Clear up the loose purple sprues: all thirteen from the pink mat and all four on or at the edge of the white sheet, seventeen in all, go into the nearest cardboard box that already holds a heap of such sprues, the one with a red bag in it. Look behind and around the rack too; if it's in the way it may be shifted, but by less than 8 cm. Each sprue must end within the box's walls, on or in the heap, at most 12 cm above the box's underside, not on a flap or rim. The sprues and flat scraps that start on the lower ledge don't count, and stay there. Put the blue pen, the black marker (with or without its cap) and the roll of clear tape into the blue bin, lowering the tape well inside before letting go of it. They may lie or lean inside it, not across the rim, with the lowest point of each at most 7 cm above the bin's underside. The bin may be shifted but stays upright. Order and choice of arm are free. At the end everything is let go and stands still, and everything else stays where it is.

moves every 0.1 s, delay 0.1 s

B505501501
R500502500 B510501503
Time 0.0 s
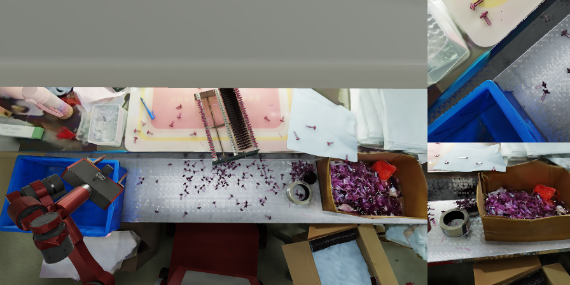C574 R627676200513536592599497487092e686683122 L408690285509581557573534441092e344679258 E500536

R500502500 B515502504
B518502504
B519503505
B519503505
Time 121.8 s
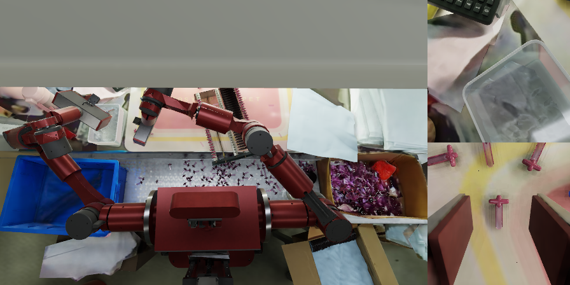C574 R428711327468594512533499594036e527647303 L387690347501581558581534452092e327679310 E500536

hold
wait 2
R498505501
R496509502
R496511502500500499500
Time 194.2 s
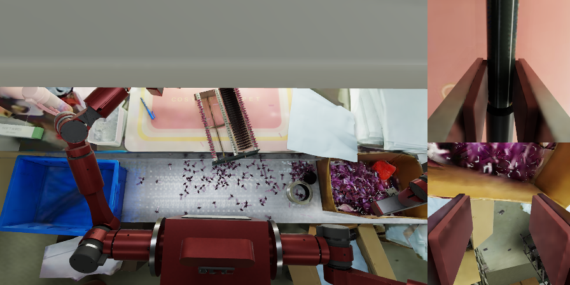C574 R663704248543589485588462530037e669628193 L445709379503598517516482597014e401637301 E500536

B481494495
B481495495
B482495495
B482495495
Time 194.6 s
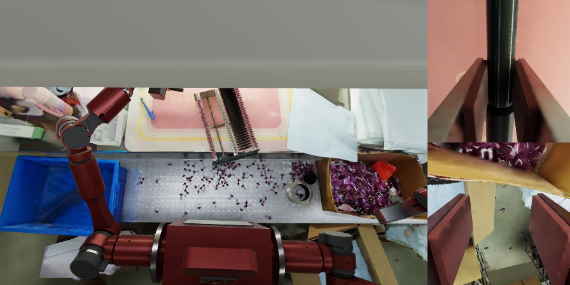C574 R664704243543589485588462529037e670628188 L448709375503598517517482597014e403637297 E500536

B482495495
B482495495
B482495495
B481495495
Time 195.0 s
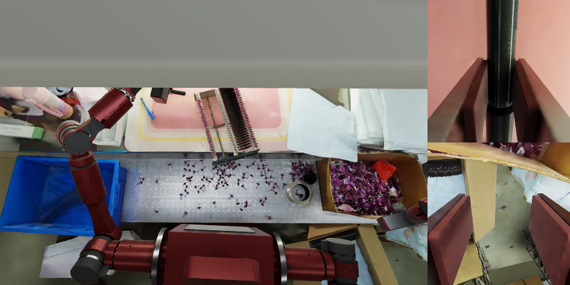C574 R666704236543589484588462528037e671628181 L450709370503598517518482597014e405637293 E500536

B481494495
B486495497
B491497498
hold
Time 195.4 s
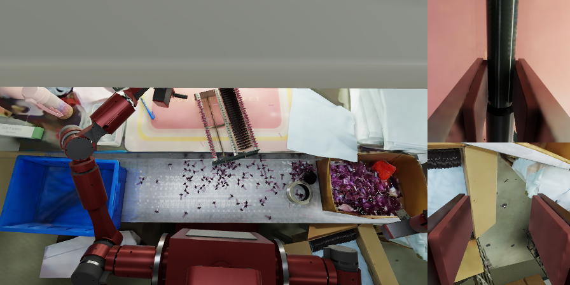C574 R667704231543589484588462528037e672628176 L452709367503598517519482597014e406637290 E500536

hold
hold
hold
L491497491499503505490e502491494
L466490469495511518490e509472480
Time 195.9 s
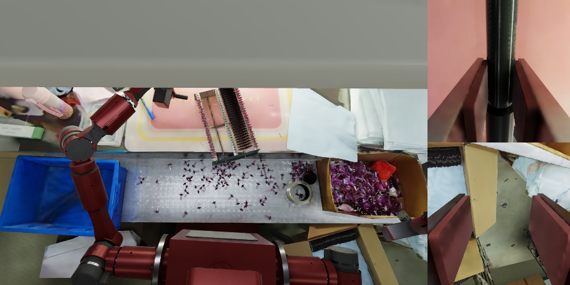C574 R667704231543589484588462528037e672628175 L451708365501599517521484596014e408633286 E500536

L437478445489516530490e516455464
L418467429484514534490e518449453
L422462430484508529490e516455453
L448471451489503517490e511472467
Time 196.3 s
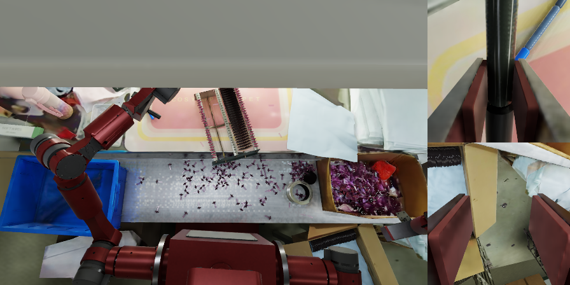C574 R667704230543589484588462528037e672628175 L419697339458591502541517590014e412619274 E500536

L480486480496500506490e504488485
L497496497
hold
hold
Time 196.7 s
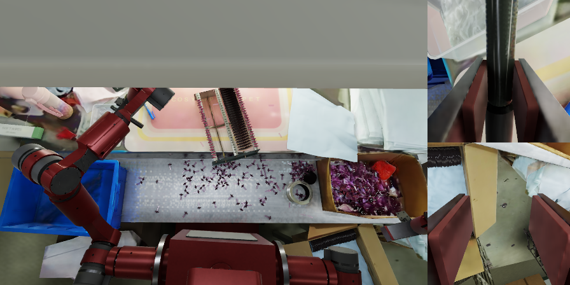C574 R667704230543589484588462528037e672628175 L413693334453588499540523589014e413613267 E500536

hold
L489499498499501501490e496499499
L459497491496501505490e485495494
L423496479491502508490e471491489
L398497463485503509490e459489484
L385501444480503508490e449489479
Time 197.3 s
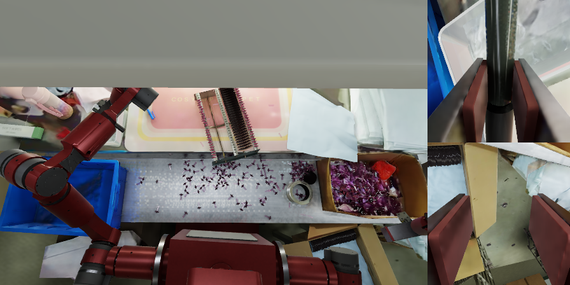C574 R667704230543589484589462527037e672628174 L390692328445583491540536584014e404611265 E500536

L388509426475505504490e443491475
L401519414471507498490e441496472
L421528410470509492490e442501473
L444532414471510488490e447505474
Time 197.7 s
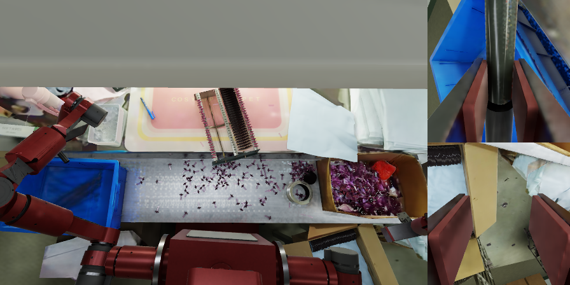C574 R667704230543589484589462527037e672628174 L339700293439570463548570553014e379608255 E500536

L465532426475510487490e456508479
L481527445482509488490e466508483
L491517468490505492490e480505490
L498507489496502497490e493502496
